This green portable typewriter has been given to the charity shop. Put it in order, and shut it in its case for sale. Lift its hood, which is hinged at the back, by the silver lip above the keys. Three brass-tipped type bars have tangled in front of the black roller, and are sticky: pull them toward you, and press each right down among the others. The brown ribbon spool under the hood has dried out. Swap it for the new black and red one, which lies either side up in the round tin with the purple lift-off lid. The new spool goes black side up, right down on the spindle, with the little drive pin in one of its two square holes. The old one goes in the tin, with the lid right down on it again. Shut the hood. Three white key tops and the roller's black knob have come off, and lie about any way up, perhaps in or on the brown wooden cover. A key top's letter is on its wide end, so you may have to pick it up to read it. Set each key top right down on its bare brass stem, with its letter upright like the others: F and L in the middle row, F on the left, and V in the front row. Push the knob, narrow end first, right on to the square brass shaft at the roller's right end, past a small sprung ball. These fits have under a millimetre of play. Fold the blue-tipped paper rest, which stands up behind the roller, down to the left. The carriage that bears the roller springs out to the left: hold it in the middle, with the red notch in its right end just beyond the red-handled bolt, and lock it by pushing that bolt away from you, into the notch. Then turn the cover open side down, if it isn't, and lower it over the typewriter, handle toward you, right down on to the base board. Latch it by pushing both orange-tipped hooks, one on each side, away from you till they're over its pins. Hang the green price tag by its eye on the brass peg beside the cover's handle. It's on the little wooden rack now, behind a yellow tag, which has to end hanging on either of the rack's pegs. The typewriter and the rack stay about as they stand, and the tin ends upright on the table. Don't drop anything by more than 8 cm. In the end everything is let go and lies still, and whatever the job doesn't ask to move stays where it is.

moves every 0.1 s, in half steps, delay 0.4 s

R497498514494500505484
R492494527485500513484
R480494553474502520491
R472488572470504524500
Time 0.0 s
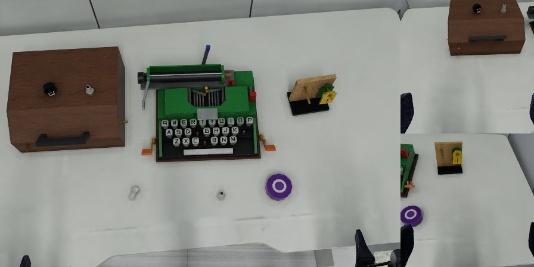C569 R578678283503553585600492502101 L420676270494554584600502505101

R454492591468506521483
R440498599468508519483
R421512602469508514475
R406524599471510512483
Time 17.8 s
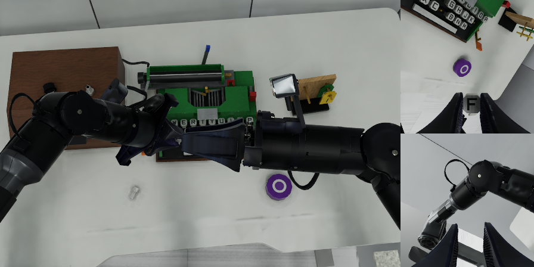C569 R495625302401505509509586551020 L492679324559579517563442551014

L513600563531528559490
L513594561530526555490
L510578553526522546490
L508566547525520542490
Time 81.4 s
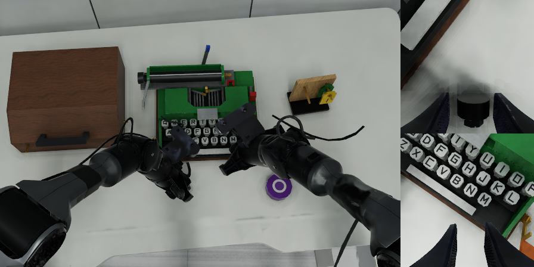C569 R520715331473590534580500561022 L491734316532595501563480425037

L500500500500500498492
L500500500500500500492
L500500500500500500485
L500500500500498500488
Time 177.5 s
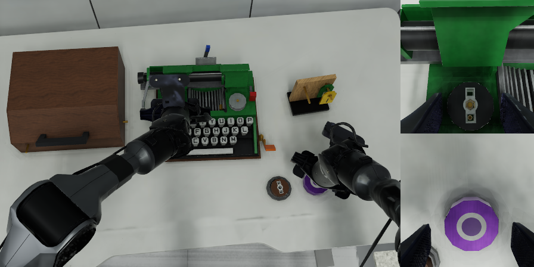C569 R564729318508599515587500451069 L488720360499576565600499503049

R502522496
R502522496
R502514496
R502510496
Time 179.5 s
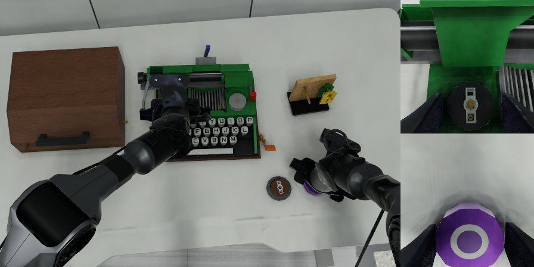C569 R565736318508599515588501452056 L487720360498576565600499503049

hold
hold
hold
hold
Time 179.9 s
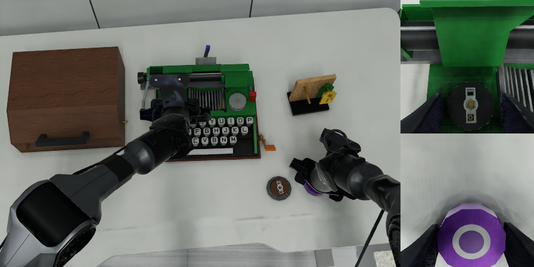C569 R565736318508599515588501452054 L487720360498576565600499503049

R498476502 L502478500
R496454502 L504458498
R480442494504494498490 L518432503506500497513
R465442489506488497490 L532416507512498495513
R441456481510482495490 L552400508517498493506
R428468478515480493490 L566390505519498493500
R422488476515482493490 L564400507519498493500
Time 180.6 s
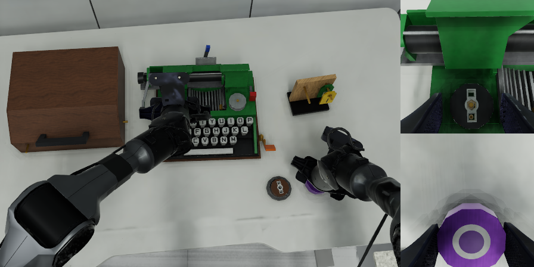C569 R564732318507598516587501451054 L487717360498576564600499504052

R424506472513484493490 L555416509518498495500
R444514477510488495490 L543454518520500500500
R457516482506490495490 L534488527524502506500
R475514488504494496490 L525520538525502510500
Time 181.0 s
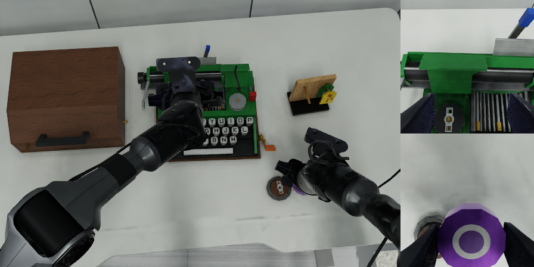C569 R554725315507597523592502461054 L495701362499570571600495506061

R481512492502494496490 L524536546527504510500
R490508495 L523532542525506508500
R496506498 L521524534522506506500
R500504500 L518514524516506503500
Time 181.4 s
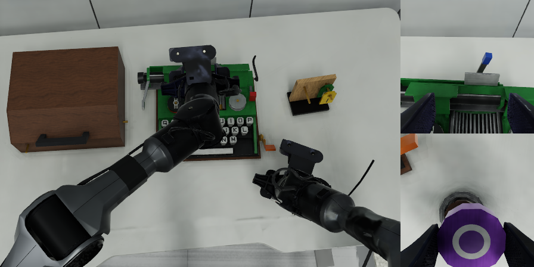C569 R545726312509596528594501467054 L500692365498561579600495507061

R500504500 L517510515510504501500
R500504500 L515506509506504498500
R500504500 L514504505
L512504503
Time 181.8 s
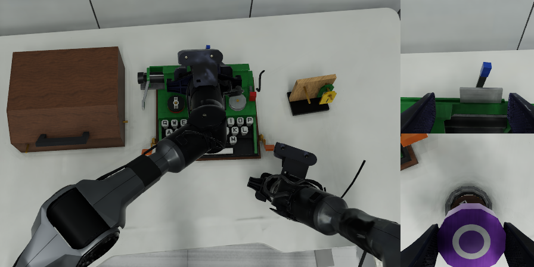C569 R543726311509595529595501468054 L501697372495551586600500506061

L512504503
L512506501
L510504501
L506504500
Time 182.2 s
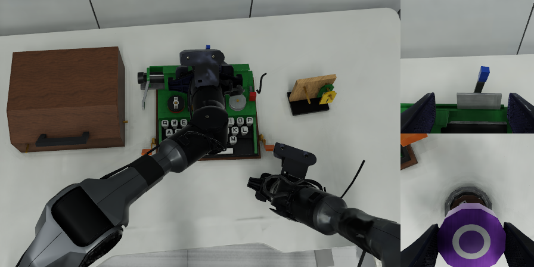C569 R543727311510595529595500469054 L502697373495549587600500506061

L504502498
hold
hold
hold
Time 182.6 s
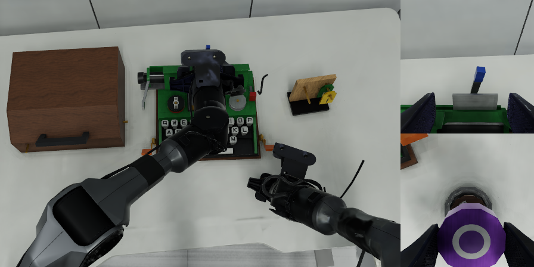C569 R543727311510595529595500469054 L503697373496548588600500504061

R503510506500502500490
R505518514498504500490
R506524523
R506522525498506502490
R502512524
R499508518
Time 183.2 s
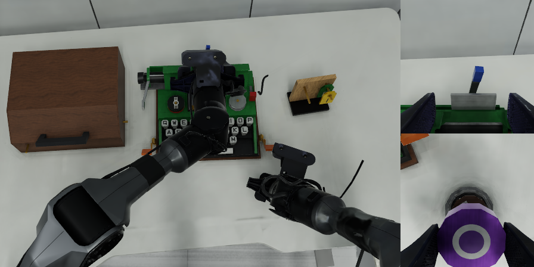C569 R543728311510595529595500469054 L503698373497548588600499504061

R501510512
R499512510
R499512508
R502508506
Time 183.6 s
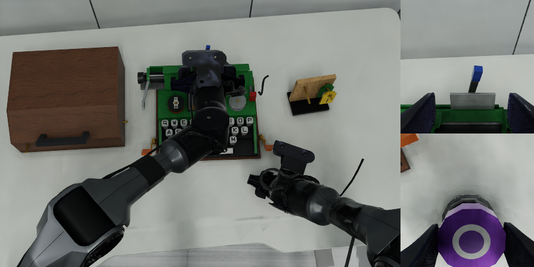C569 R544732313510596527594499467054 L503698373497548588600499504061

R504504502
R506504504496502502490
R505506506490502503490
R505508506481502507490
